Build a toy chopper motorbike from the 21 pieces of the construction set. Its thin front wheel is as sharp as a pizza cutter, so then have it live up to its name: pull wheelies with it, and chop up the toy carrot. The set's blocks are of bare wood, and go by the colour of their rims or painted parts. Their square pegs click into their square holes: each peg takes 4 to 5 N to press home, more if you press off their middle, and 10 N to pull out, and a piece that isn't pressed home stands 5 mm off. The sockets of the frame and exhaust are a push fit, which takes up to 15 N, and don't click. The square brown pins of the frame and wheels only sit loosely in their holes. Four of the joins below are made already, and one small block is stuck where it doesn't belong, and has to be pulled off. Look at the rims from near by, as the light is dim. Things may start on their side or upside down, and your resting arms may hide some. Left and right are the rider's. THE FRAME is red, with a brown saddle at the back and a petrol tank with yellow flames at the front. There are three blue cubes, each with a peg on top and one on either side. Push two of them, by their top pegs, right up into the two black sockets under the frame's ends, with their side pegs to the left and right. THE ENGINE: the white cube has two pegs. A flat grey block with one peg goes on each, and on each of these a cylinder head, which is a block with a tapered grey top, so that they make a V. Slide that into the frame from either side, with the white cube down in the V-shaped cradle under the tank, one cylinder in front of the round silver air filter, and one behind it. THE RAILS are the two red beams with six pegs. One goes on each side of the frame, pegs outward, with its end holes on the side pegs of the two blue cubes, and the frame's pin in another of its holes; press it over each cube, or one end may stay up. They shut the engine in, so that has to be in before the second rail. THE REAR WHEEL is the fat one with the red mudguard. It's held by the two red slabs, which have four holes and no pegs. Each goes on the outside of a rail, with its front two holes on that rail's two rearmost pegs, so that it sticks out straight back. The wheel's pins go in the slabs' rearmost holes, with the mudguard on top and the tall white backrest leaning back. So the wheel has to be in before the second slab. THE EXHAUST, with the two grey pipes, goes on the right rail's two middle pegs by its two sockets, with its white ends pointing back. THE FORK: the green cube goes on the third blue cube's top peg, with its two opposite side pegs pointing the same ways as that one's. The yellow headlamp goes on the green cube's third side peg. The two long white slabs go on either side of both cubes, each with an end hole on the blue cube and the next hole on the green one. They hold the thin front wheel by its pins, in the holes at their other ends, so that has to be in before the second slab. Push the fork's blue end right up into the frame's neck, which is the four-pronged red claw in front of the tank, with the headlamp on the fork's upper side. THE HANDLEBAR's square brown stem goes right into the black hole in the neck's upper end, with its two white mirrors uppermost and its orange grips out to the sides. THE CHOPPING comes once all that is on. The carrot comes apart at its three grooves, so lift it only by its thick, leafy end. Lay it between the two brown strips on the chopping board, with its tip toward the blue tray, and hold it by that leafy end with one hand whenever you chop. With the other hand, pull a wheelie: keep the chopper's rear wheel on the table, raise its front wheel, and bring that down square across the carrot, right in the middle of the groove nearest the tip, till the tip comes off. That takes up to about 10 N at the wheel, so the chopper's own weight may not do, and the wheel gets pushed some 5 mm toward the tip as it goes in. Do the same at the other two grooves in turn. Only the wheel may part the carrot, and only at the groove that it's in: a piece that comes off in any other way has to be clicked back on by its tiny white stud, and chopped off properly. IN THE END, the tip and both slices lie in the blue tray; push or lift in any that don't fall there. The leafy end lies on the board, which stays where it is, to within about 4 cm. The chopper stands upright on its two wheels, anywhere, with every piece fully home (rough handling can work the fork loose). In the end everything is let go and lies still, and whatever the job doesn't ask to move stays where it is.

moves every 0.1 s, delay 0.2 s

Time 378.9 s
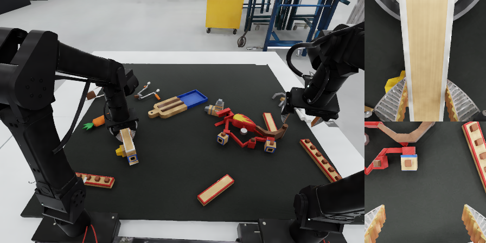C541 R584595355508597523596499472070 L451627373500600500592500538031

L495521492493499503490
L493523490493499504490
L492526489492499505490
L491529488491499506490
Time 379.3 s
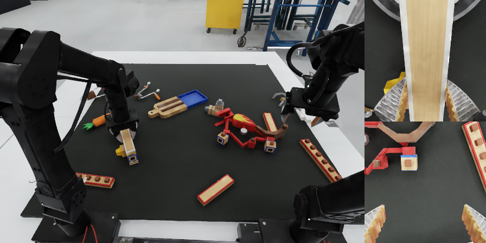C541 R584595355508597523596499472070 L451628373499600499592501538031

L489531486491499506490
L488534484490499507490
L487536482489499507490
L500500500500500500490
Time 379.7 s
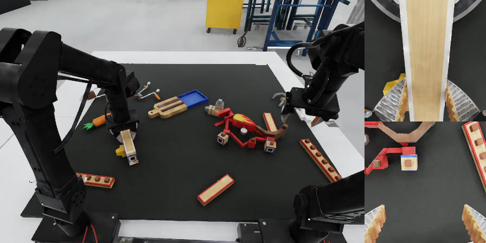C541 R584595355508597523596499472070 L451629373499600500593502538031

L500500500
L499502498
L498503498
L498503498499500500518
L498503498499500500518
L498503498499500500517
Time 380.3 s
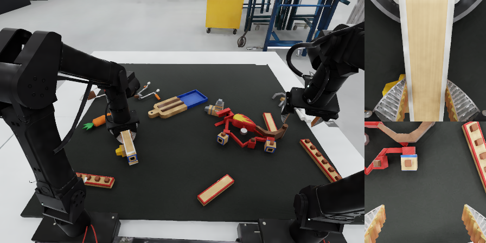C541 R584595355508597523596499472070 L451629373498600500593502538031

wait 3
L500497501
L501494501
L506485502501501500500
L510475503502503500500
L528468505506511499500
L545465505509518499500
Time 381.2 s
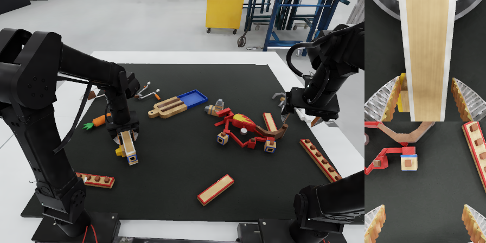C541 R584595355508597523596499472070 L452628372498600500593502537048

L564471503511526499500
L574476503512530499500
L579483505515532498500
L583487510517533497500
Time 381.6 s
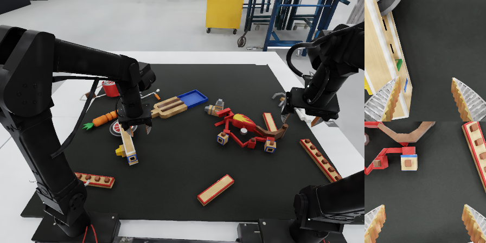C541 R584595355508597523596499472070 L470619372502599511599497511048

L585495513518533496506
L589501516518533496506
L591506517519533494500
L593507518520533493500
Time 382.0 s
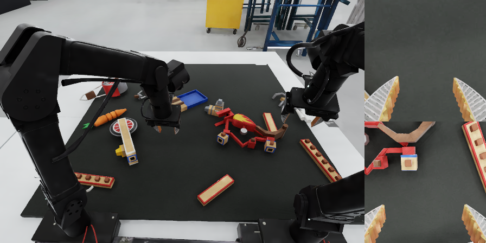C541 R584595355508597523596499472070 L495617369511597523596495474054

L591509517520531492500
L589509517520530491500
L573507516517524491500
L558504515514518492500
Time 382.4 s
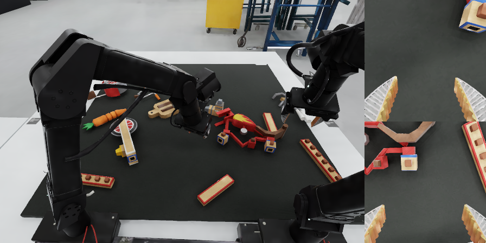C541 R584595355508597523596499472070 L520622370524592531582497443054

L538499514510510494500
L528496512507506494500
L520496509505503496500
L517498508503502496500
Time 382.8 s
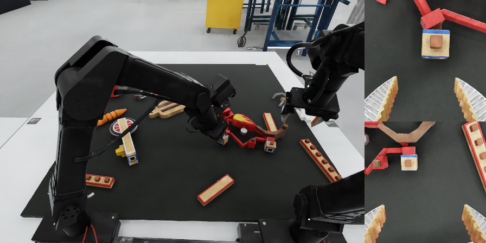C541 R584595355508597523596499472070 L529624371532588534573500432054

L516499507503501497500
L516499507502501497500
L516499507502501497500
L515500506502500497500
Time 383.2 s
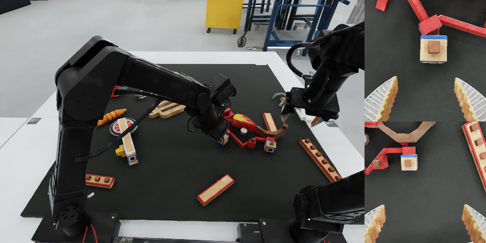C541 R584595355508597523596499472070 L530623372533588535572500431054

L514501505502500497500
L513502505502500497500
L514502505502500497500
L513502505501500497500
L513502505
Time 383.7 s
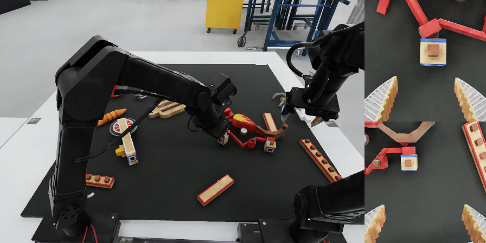C541 R584595355508597523596499472070 L531623372534587536572500431054

L513502504
L513502504
L513502504
L513502504
L513502504
L512502504
L509500503
L506498502
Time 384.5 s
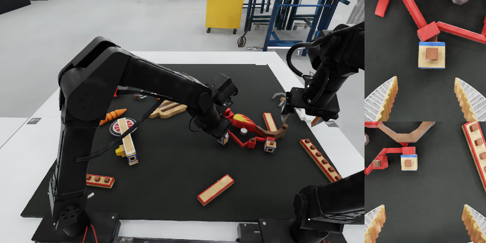C541 R584595355508597523596499472070 L532624373534587536572500431054

L504498502
L504498501
L503498501
L503498501
L504501502
L506505503501501499500
L509512505
L511519507
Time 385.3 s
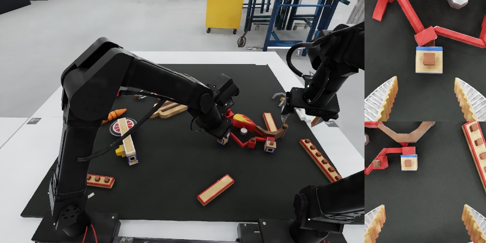C541 R584595355508597523596499472070 L533624373535586536572500430054

L512521509500502499500
L512518509
L510510508501502498500
L509507508501502498500
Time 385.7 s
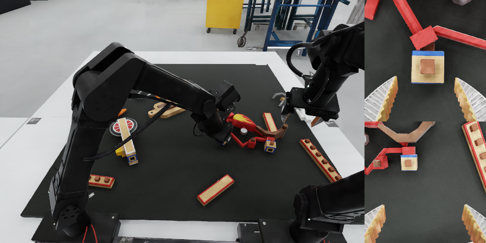C541 R584595355508597523596499472070 L535632375534587536572500430054

L508506507501502498500
L507507507
L506508506
L505507507
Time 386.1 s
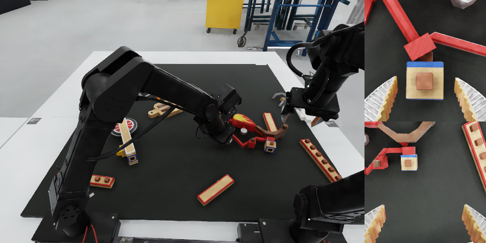C541 R584595355508597523596499472070 L537634376535586536571501429054

L506507507
L504505506
L504504505
L503504505
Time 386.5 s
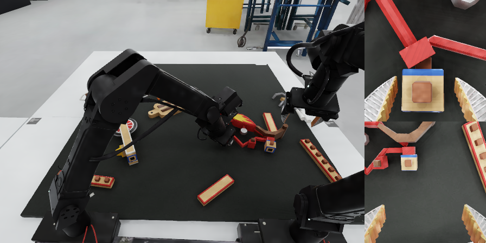C541 R584595355508597523596499472070 L539636377535586536571501429054

L503503505
L502502504
L502501503
L502500503
